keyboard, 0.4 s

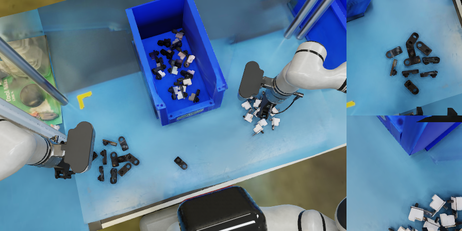R 271 857 261, 0 100 0, 32 0 95, 22. L -262 753 88, 0 100 0, -5 0 -100, 44. Camera 908, 0 96 27, 100 0 0

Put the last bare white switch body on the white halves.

R> f17 x22
